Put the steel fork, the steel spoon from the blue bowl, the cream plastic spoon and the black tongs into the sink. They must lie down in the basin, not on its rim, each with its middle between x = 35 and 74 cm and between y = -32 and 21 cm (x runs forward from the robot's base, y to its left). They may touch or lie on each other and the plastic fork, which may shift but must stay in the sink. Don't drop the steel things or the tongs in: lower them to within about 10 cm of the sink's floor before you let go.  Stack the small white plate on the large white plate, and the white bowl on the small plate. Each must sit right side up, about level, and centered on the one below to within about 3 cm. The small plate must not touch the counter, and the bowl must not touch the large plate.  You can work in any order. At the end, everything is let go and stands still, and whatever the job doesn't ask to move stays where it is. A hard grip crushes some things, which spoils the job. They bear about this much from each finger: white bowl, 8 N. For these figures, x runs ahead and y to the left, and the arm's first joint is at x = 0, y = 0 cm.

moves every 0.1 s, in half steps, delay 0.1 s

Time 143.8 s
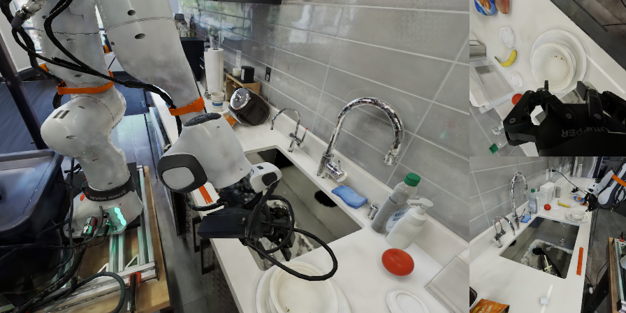C534 R529621325548584475424554537061e437488373

R491492505
R494492503
R498496502
hold
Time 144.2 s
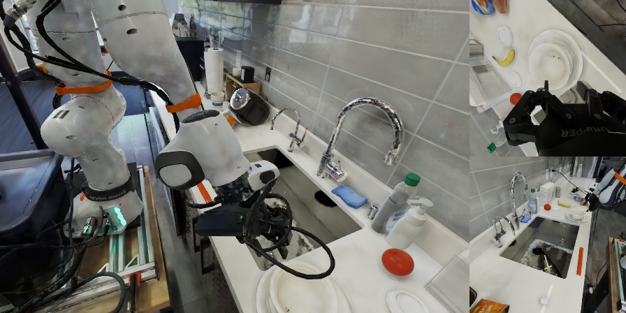C534 R528620326547585476424553537061e435487373

hold
R502504498
R502504498
R502504498
R502504498
R502504498
R502504498
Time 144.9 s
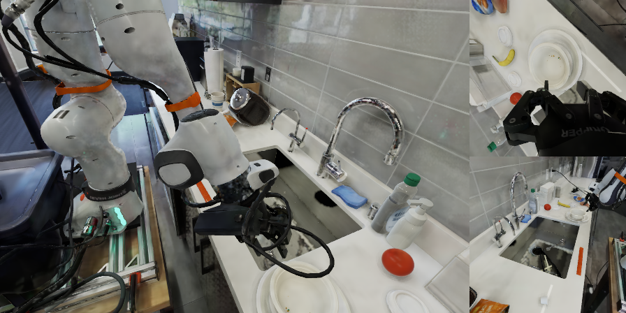C534 R527619326547585476424553537061e434487373

R504504498
R504502498
R504502500
R504500500
R506500499
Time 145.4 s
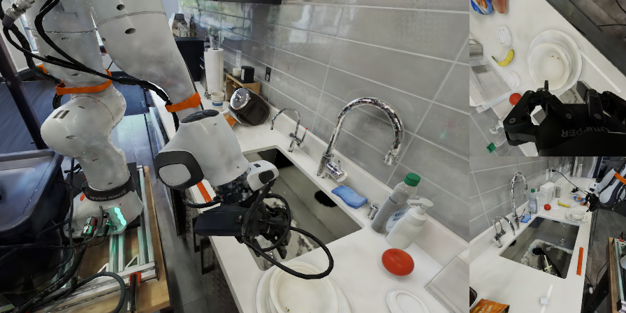C534 R527620326547585476424553537061e434487373

R506498497
R506498497
R506498497
R504498498
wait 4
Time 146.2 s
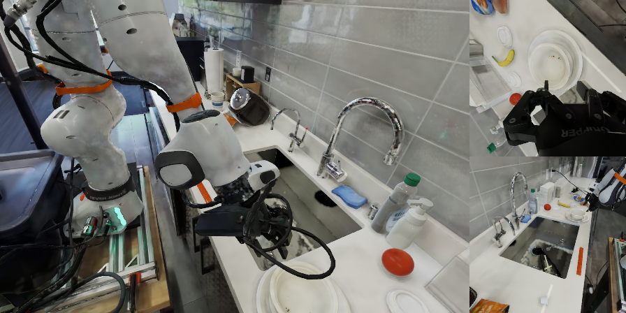C534 R528620326547585476424553537061e435487373

hold
hold
hold
hold
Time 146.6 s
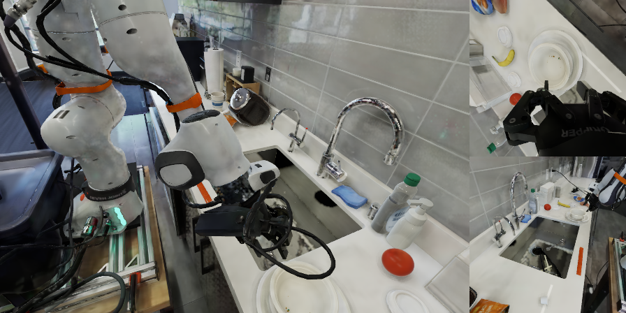C534 R528620326547585476424553537061e435487373

done
